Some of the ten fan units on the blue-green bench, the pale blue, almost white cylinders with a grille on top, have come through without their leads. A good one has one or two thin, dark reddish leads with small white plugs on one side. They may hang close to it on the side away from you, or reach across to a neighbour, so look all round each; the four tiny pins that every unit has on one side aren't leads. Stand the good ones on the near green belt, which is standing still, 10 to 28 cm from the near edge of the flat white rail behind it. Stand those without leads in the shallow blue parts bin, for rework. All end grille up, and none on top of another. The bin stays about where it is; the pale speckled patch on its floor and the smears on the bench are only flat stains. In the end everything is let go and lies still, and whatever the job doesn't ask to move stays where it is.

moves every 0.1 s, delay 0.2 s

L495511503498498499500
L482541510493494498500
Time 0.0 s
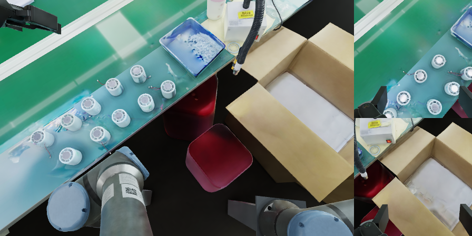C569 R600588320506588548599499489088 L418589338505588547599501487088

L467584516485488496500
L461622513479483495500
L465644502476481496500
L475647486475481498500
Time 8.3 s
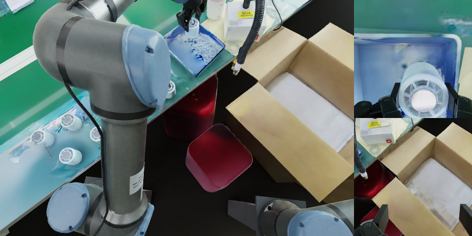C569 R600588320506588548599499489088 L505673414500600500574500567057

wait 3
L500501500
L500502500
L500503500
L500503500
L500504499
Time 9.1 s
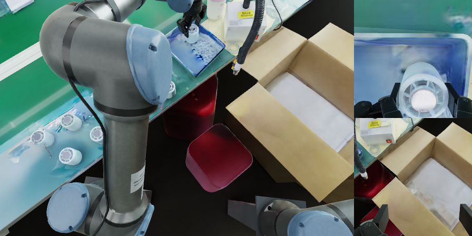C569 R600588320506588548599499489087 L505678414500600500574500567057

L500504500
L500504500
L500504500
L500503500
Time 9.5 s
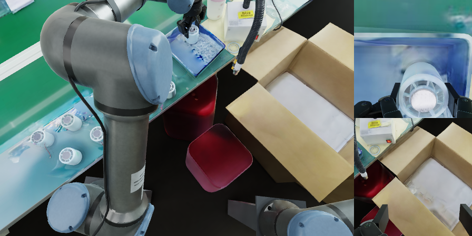C569 R600588320506588548599499489087 L505679414500600500574500567057

L500504500
L500500500
hold
hold
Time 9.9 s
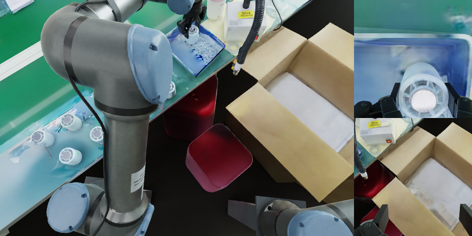C569 R600588320506588548599499489087 L505679414500600500574500567057

hold
L500500500500500500515
L500500500500500500515
L500486501500500500515
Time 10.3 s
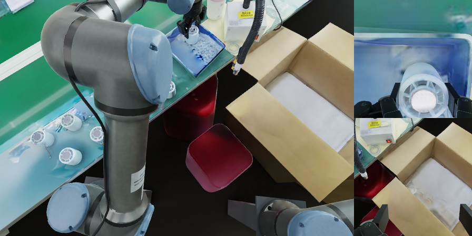C569 R600588320506588548599499489087 L505680414500600500574500567057

L500472501500500500512
L498459496
L496457491
L497472492
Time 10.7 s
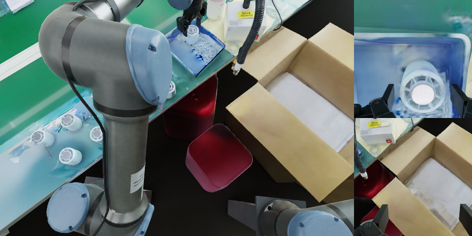C569 R600588320506588548599499489087 L504674414500600499574500567072

L498488496
hold
hold
hold
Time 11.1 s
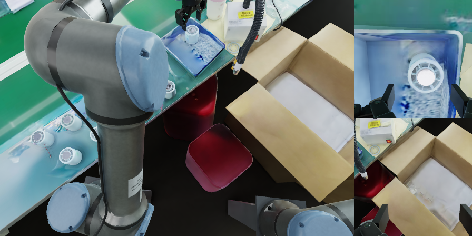C569 R600588320506588548599499489087 L504666412500600500574500567072

hold
L498499497
L493498488
L486497474500501500500
L480496458
L475497445500502500500
L472500434500502500500
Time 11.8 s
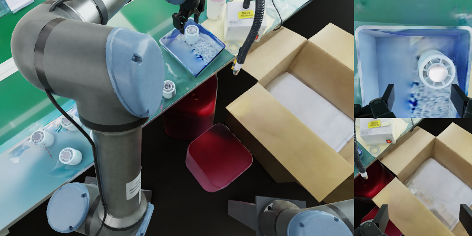C569 R600588320506588548599499489087 L501665406500600500574500567072

L469503427500503500500
L469507422
L470510421500503500500
L474512425
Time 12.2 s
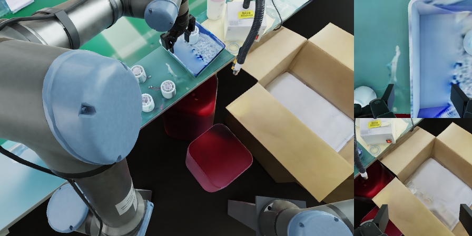C569 R600588320506588548599499489087 L490666381500600500576500565072

L478513434
L483511448500501500500
L489508467
L495503486
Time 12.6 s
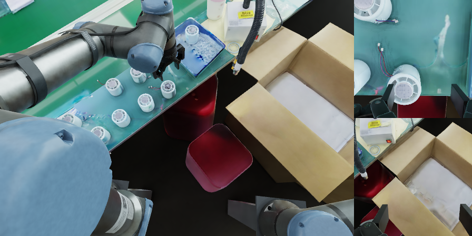C569 R600588320506588548599499489087 L481670355500600500578500563072

L499501497
hold
hold
hold
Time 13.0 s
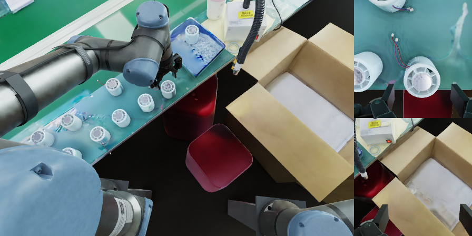C569 R600588320506588548599499489087 L479671349500600500578500562072

L500513501
L501537501
L501548500
L501532499
L500511499
hold
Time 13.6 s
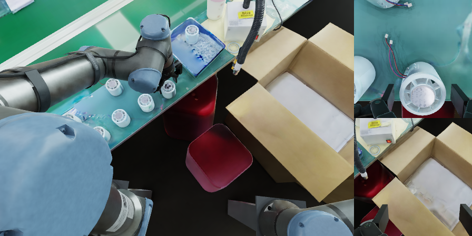C569 R600588320506588548599499489087 L479682349500600500578500562072

hold
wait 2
L500501499500500500460
L500500500500500500460
L500499500500500500460
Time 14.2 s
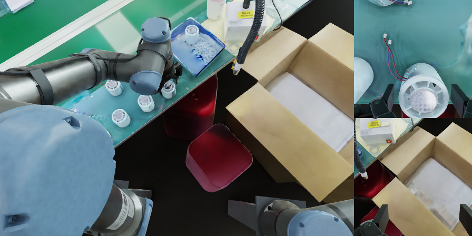C569 R600588320506588548599499489087 L479684349500600500578500562072

L501498500500500500460
L501488500500500500460
L501478501500500500460
L500457502
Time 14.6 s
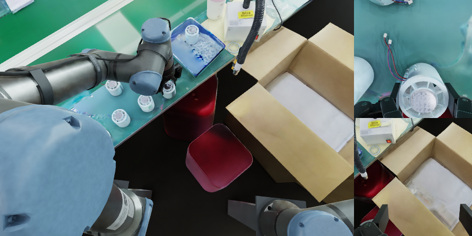C569 R600588320506588548599499489087 L479684349500600499578500562057

L500444501
L496435508
L492436515
L485443528
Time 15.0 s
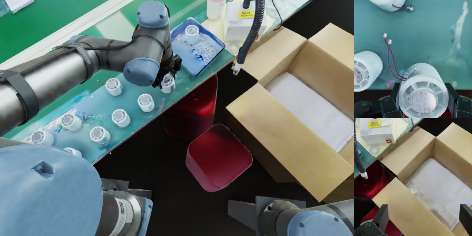C569 R600588320506588548599499489087 L479668349500600499578501562057

L481448535
L485470526
L493488511
hold
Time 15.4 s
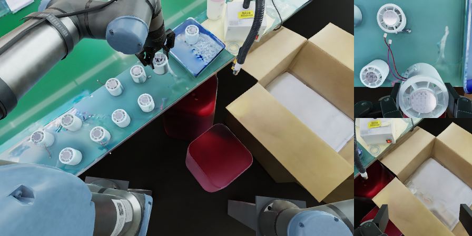C569 R600588320506588548599499489087 L475650357500600500578500562057

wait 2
L497502509
L489510532
L477523564
L463537589
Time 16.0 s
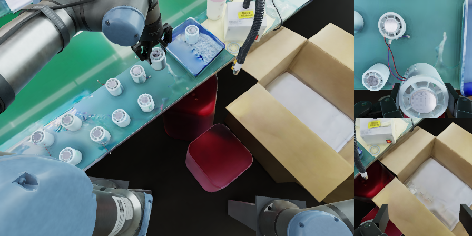C569 R600588320506588548599499489087 L472648362500600499578500562057

L451551600
L442560599
L440564587
L447557568
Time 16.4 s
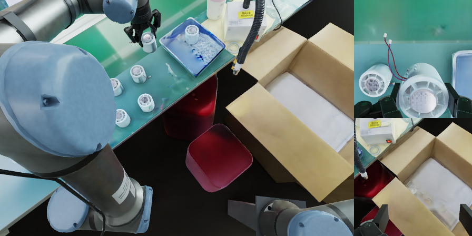C569 R600588320506588548599499489087 L459662393500600500578500562057

L464540542
L483518519
L495504505
hold
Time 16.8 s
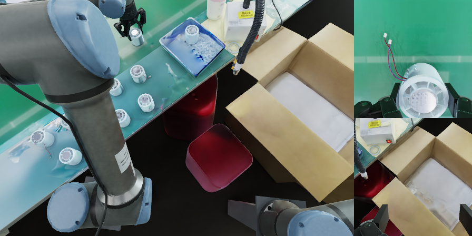C569 R600588320506588548599499489087 L442681415500600499578500562057

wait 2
L500500501
L500502501
L500503501
L500503500
L500503500
L500503500
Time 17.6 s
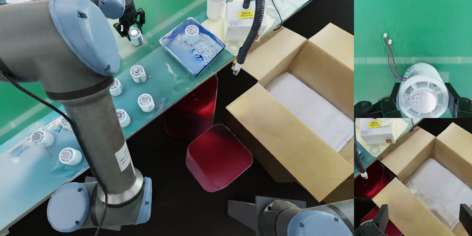C569 R600588320506588548599499489087 L441682416500600500578500562057

L500504499
L500504499
L500505499
L500505499
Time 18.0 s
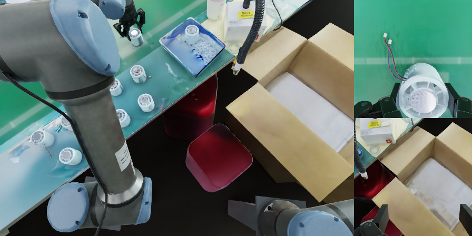C569 R600588320506588548599499489087 L441683416500600500578500562057

L501504499
L501504499
L500500500
hold
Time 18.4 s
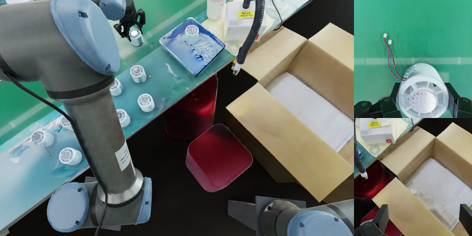C569 R600588320506588548599499489087 L441683416500600500578500562057

hold
hold
L500500500500500500521
L500500500500500500521
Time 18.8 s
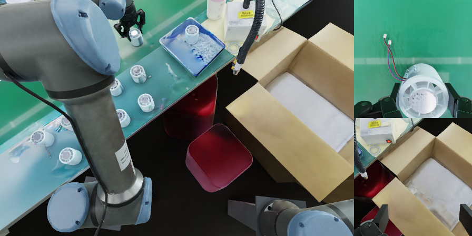C569 R600588320506588548599499489087 L441683416500600500578500562057

L500486500500500500521
L500472500500500500516
L501460495
L501459491
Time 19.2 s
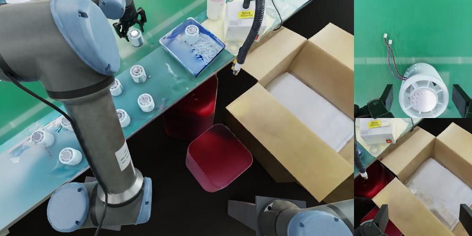C569 R600588320506588548599499489087 L441681416500600499578500562077

L501473492
L501488495
hold
hold
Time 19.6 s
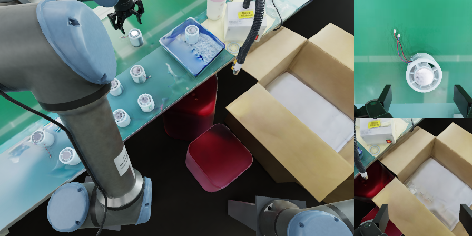C569 R600588320506588548599499489087 L441669414500600500578500562078

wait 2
L501499494
L504498479
L507497458
L509497438
L510499425
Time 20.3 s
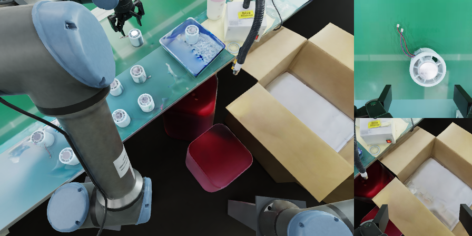C569 R600588320506588548599499489087 L442669409500600500578500562078

L511502420
L510505423
L508507435
L505505457
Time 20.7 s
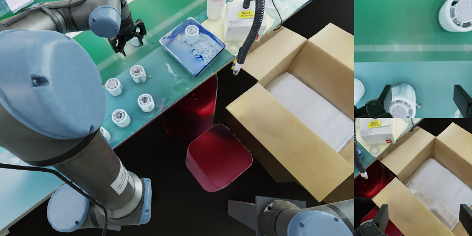C569 R600588320506588548599499489087 L445669382500600500578500562078

L503503481
L501501496
hold
hold
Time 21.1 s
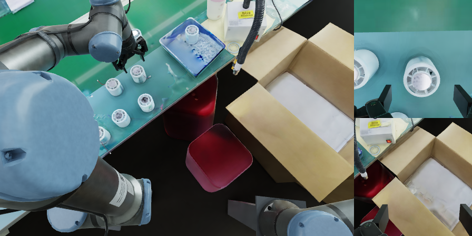C569 R600588320506588548599499489087 L447671368500600500578500562078

hold
L500514501
L500538501
L500547500
L500531499
L500509499
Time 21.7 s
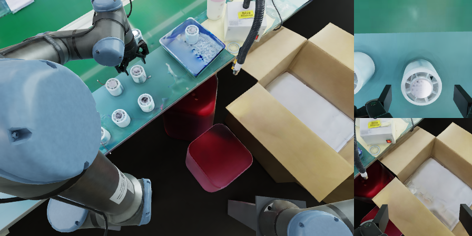C569 R600588320506588548599499489087 L447678368500600500578500562078

hold
hold
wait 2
L500500500500500500460
L500500500500500500460
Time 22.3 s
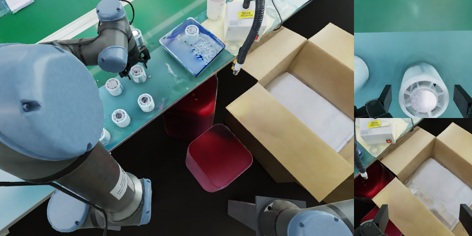C569 R600588320506588548599499489087 L447683368500600500578500562078

L500499500500500500460
L500498500500500500460
L500488500500500500460
L500479501500500500460
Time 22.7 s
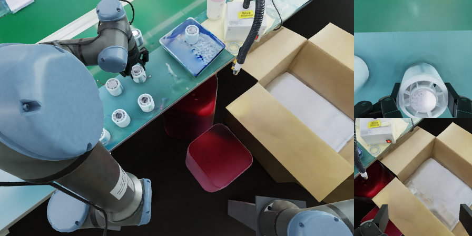C569 R600588320506588548599499489087 L447683368500600500578500562057

L491463513501500500460
L482454524
L472452536
L469457540
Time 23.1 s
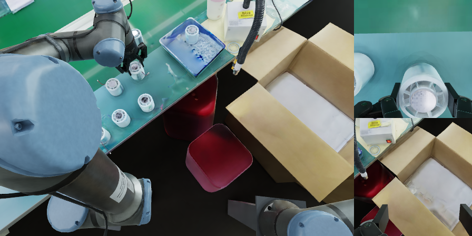C569 R600588320506588548599499489087 L446675370500600500578500562057

L479475527
L491490512
hold
hold
